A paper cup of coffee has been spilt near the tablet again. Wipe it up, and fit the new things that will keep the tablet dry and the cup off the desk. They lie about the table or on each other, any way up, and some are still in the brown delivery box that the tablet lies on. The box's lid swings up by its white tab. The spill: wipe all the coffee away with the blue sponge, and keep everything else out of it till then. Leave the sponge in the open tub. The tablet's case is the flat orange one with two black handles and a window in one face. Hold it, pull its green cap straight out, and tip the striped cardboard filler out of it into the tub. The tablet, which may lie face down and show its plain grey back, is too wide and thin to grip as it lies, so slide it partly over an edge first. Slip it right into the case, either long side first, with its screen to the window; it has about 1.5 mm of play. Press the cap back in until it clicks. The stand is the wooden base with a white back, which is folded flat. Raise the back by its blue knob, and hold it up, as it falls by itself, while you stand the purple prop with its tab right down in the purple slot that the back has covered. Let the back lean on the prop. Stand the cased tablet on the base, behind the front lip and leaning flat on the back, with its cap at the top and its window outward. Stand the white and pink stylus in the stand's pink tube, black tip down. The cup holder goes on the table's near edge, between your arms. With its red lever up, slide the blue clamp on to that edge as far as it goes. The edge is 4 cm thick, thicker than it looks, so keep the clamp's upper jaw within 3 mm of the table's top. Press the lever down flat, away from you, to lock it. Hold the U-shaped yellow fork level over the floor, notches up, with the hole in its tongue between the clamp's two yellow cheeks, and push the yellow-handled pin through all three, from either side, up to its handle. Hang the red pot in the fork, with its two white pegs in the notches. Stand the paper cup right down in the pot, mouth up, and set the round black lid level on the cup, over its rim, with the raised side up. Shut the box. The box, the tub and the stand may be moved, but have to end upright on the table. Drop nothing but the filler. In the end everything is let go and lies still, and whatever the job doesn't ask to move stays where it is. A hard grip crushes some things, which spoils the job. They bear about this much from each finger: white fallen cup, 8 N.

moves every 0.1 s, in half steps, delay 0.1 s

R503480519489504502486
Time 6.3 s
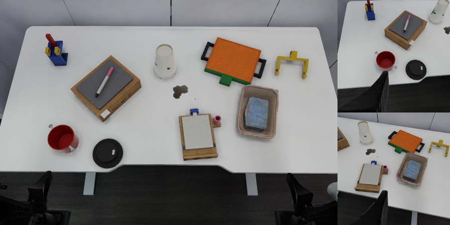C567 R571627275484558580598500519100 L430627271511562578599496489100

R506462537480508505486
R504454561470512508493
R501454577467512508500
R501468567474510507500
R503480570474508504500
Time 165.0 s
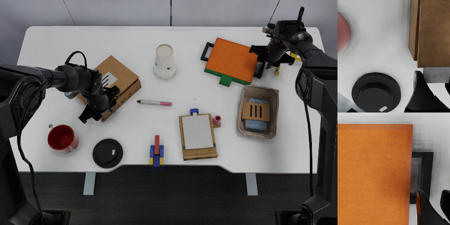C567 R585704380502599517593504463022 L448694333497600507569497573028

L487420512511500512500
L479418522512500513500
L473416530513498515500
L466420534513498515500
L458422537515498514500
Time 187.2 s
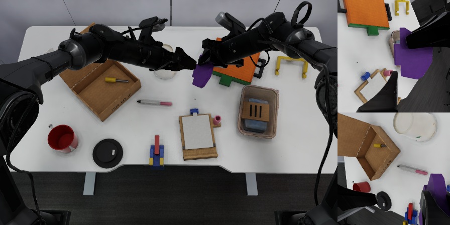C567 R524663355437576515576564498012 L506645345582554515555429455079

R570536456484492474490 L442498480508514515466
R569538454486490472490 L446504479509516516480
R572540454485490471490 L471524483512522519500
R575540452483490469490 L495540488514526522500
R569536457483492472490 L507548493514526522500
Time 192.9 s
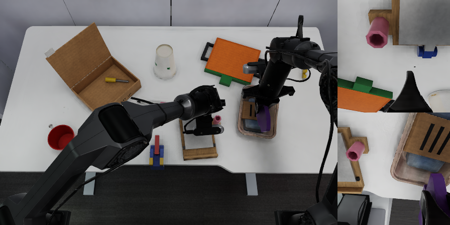C567 R570686329496596474600506506012 L520695340496595532400499490046

L495516494
L497512497
L500508497
L500506497
L500506497
L500506497
L500506497
L501506499
L501506499
L501504499
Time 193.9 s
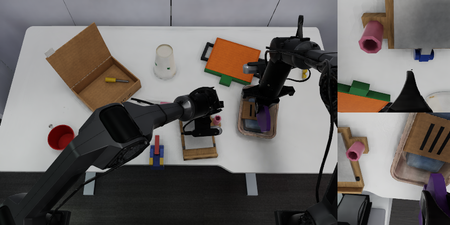C567 R570686329496596474600506506012 L518697339494595531401497490046

hold
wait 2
L501520510
L502536520501502499500
L500532518
L497530524
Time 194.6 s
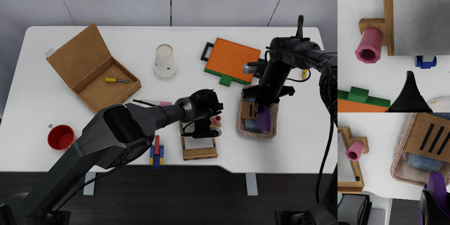C567 R570686329496596474600506506012 L518701339493595531400496491046

L497526527
L499522525
L497522521
L499518520
L499514520
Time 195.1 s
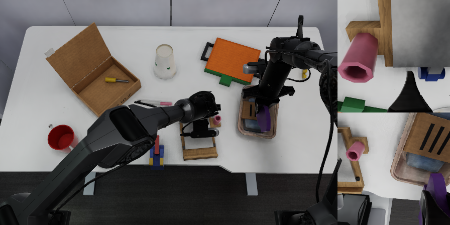C567 R570686329496596474600506506012 L518708341493595531401496491046

L498512518
L498510518
L498504510
L498496504500498500500
L500494503500498500495
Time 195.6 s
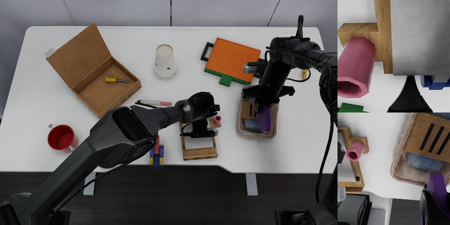C567 R570686329496596474600506506012 L518710342494595531400496491046

L498494504500500500495
L501494504499500499490
L501494504499500499490
L501494504500500500490
L500494506500498500490
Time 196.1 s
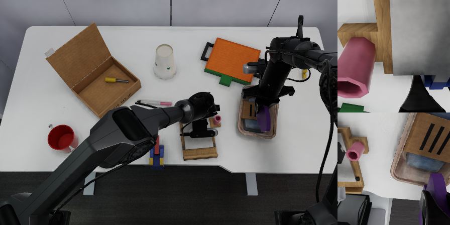C567 R570686329496596474600506506012 L518710342494595531400496491032

L501494504500498500490
L500494503499498499490
L500494503499498499495
L500494503499498499495
L501494504501498499495
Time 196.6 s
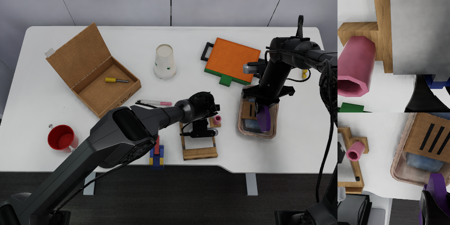C567 R570686329496596474600506506012 L518710343493595531400496491028

L501494504501498499505
L500494503
L500494503
L500496503
L500496503
L500496503
L500494503
L500494503
L500494503
L500494503
L500496503
L500496503
L499466496503500500500
L498440491507500502500
L499422484508500503500
L500418479508500503500
L500422470508500503500
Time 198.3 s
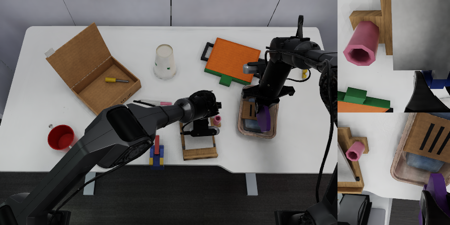C567 R570686329496596474600506506012 L518702342493594535400496491028

L499424463508500503500
L499428457508500503500
L500432452507500502500
L500438446507500502500
L500444441508500503500
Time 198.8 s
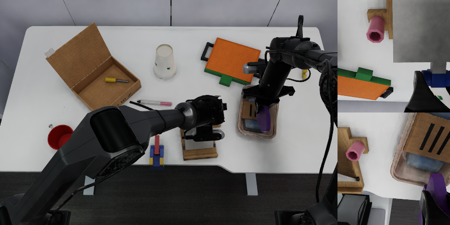C567 R570686329496596474600506506012 L519687334493591540401497491028

R501472513510500499490 L500452441508500503500
R503444524518502500490 L500460441508500503500
R503440527520502501490 L498470453507500502500
R502430533524502503490 L498478459
R502426536525502501490 L499482463504500502500
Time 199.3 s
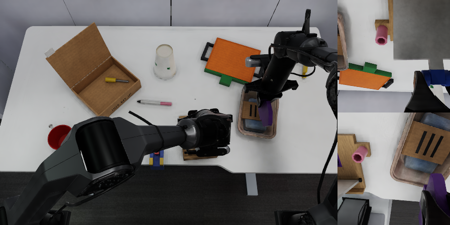C567 R570680332496598481600505506012 L520678323493589545401497490028

R501418543528502502490 L499484463504500502500
R501434537525502501490 L497488470
R499430535525502501490 L497494484
R499424538527502503490 L499500496
R496412544531504502490 L499502501
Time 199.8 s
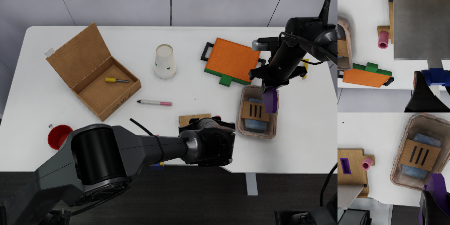C567 R571667339495600496600506507012 L520676318493588547401497490028

R467436538524502506490
R438466526515502508490
R430486517507500507490
R428514503498502507490
R431540492490502507490
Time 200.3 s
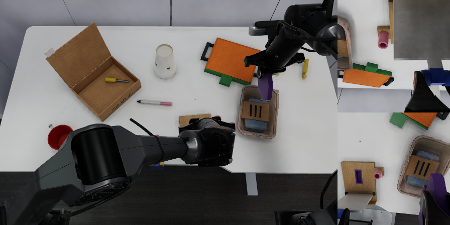C567 R564659344493600506599507508012 L520676318493588547401497490028

R432558483484502506490
R432562481481502503490
R430562482483502502490
R433560482484502503490
R433560479486502502490
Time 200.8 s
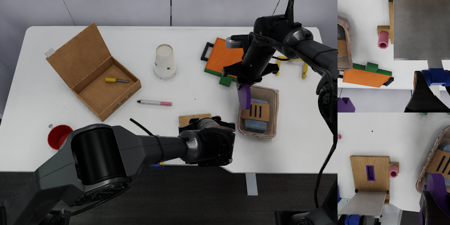C567 R552671341492600494599508508012 L520676318492588547401497490028

R432560478486502502490
R432560481484502501490
R432560481487504501490
R432562478487504501490
R433560477489504499490
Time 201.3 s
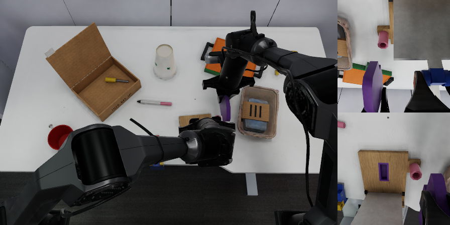C567 R540684336494598483599508508012 L520676318492588547401497490028

R432560481490502498490
R436556482492502500490
R441548483493504501490
R450540483494504500490
R467522490
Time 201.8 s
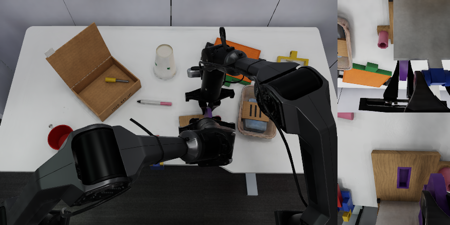C567 R530696331496597476600506508012 L520676318492588547401497490028

R469518493
R472516493499504501490
R471518494
R472516493
R473514494499502501490
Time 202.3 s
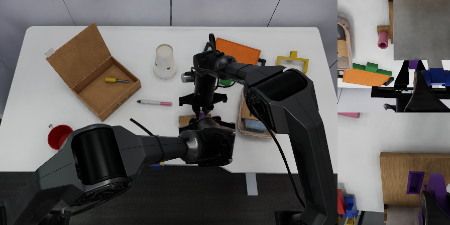C567 R526701330497596474600505507012 L520676318492588547401497490028

R475512496
R478510496
R488502495
R496496498
R496496501
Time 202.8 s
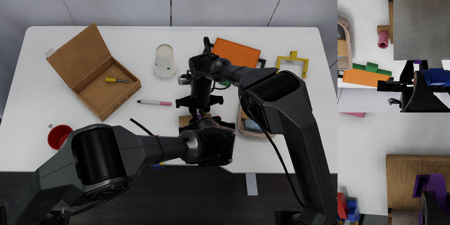C567 R524703329498596473600505508012 L520676318492588547401497490028

R494496500
R493496498
R493496498
R493496498
R493496498
R493496498
R494496500
R494496500
R497498500
R497496500
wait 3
R497496500
hold
R499508501
R497520503
R496524504503498500490
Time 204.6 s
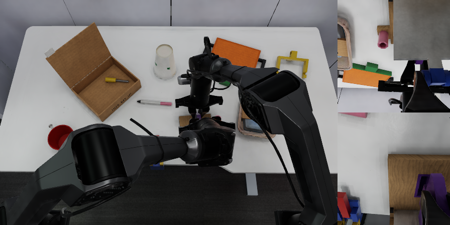C567 R523703329496596473600506507012 L520676318492588547401497490028

R496528504
R497530503
R497530503501498501490
R497522503
R496522504
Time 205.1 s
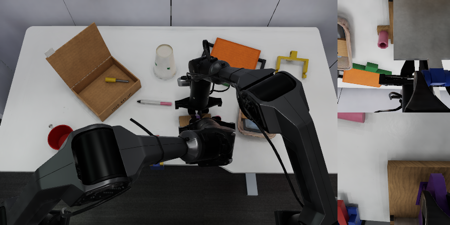C567 R523706330496597474600506506012 L520676318492588547401497490028

R497526503
R499526501
R500522497
R504518496499500499490
R504518496
R502520496
R502518496
R502518496
R503520495
R502520496
R502520496
R504518496
R503518497
R502520496
R503520495
R504518496
R503518497
R505510493496498498490
R506500489
R506496489
R505490490
R501494499
R499500501501498501490
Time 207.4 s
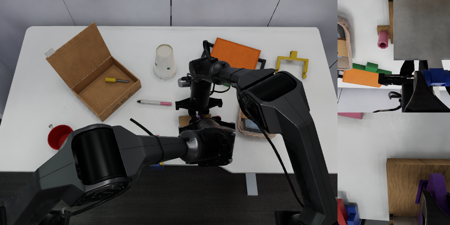C567 R523706329496596474600505506012 L520676318492588547401497490028

hold
hold
R500508503
R500514503
R498516504
